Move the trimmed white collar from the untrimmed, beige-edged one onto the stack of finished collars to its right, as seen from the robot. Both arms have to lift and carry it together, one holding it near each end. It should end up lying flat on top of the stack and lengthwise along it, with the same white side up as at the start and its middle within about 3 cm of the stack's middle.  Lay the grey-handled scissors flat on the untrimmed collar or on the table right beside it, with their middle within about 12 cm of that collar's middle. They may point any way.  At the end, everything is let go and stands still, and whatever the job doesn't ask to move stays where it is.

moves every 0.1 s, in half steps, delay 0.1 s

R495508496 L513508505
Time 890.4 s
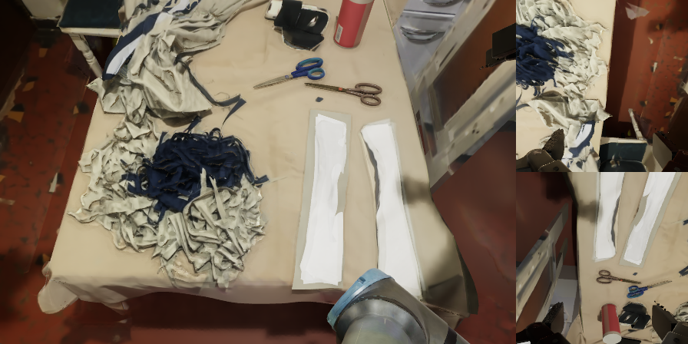C562 R587587337496588548400497496087 L408590331496589545400497496087

R489518494 L528516510496500501500
R481532489498502499500 L552530516494502500500
R477538486496502501500 L565538520489502501500
R467552480494504500500 L590552527489502501500
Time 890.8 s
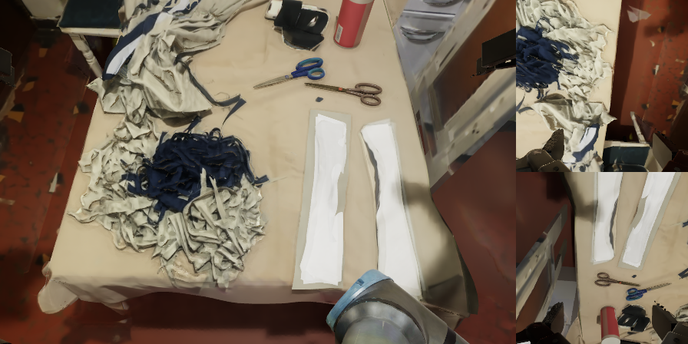C562 R585590336496588547400497497087 L413594333496591542400497497087

R462562476494504500500 L605562532485502499500
R456572474492504497500 L617570536485502499500
R459570473494504500500 L617568536485502499500
R458570475494504500500 L617568536485502501500
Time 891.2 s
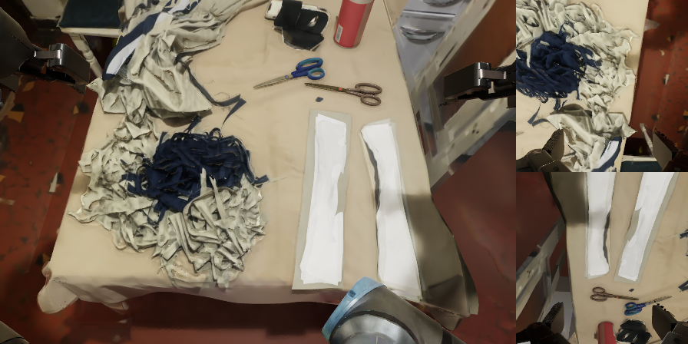C562 R577603331498590543400498499087 L435606339497594533400497498087

R458570475494504500500 L617568536485502501500
R458570475492502499500 L617566536484502499500
R459570473494504500500 L618566537485504499500
R458570475494504500500 L617566536485504499500
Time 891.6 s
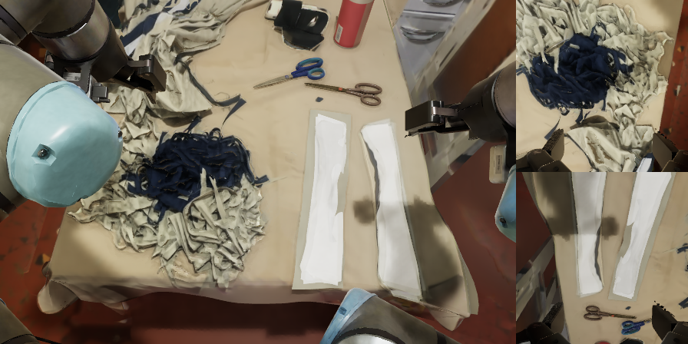C562 R570615327498592539400497501087 L453617345497597525400497500087

R458570475494504498500 L618566537485504499500
R458570475492502499500 L618566537484502499500
R459570473494504500500 L618566537485502499500
R458570475494504500500 L618568537485502499500
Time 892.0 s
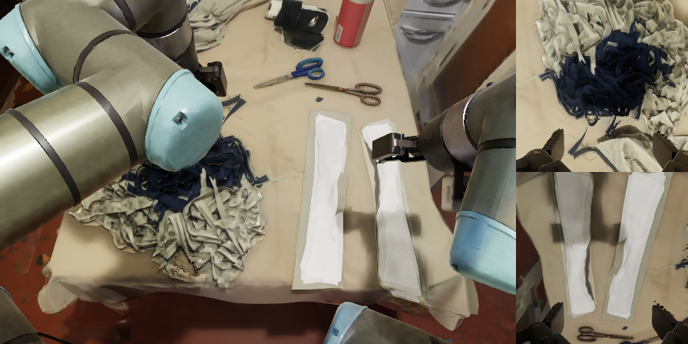C562 R562629322499594535400498504087 L477631352498599514400497502087

R458570475494504500500 L617566534485502499500
R458570475492504499500 L618566537484502499500
R458570475494504500500 L617566534485502501500
R458572475494504500500 L618568537485502499500
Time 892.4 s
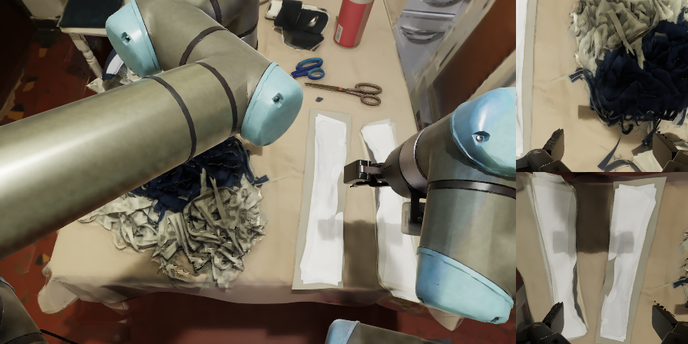C562 R555640318500595532400498506087 L495642358498600506400498503087

R458572475494504500500 L617568534485502499500
R458572475492504499500 L617568536485502499500
R458570475492504499500 L619568535485504501500
R459570473494504500500 L619568535485504501500
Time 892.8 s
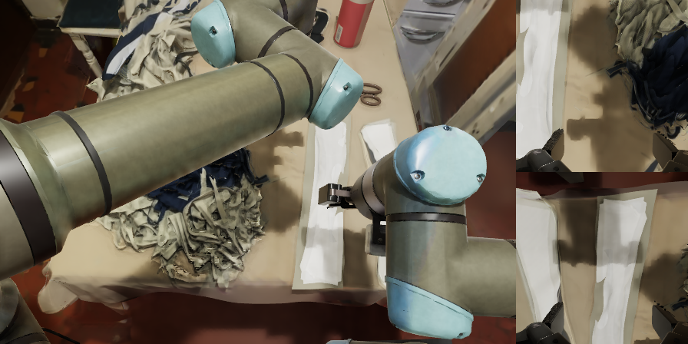C562 R546655313501596527400499509087 L519656365498600496400498505087

R459570473494504500500 L617566534484504499500
R459572473494502500500 L617566536484502499500
R458572475492502499500 L617568536485502499500
R460566475494504500500 L610564532487502502500
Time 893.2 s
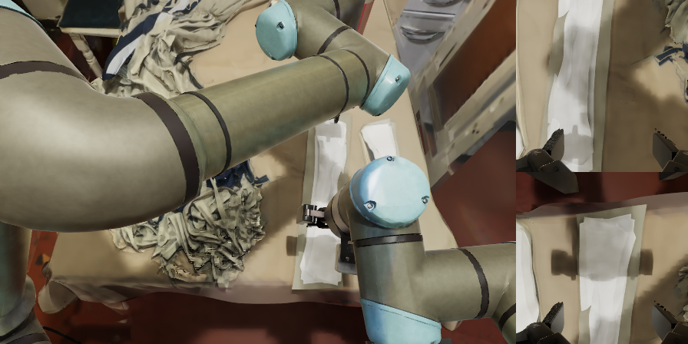C562 R539667308501597523401499511087 L540668372498599486400499507087

R463560479494504498500 L600560528487502500500
R472546484 L579544523489502501500
R479538486496502499500 L562536517492502499500
R486524491 L541526510494502500500
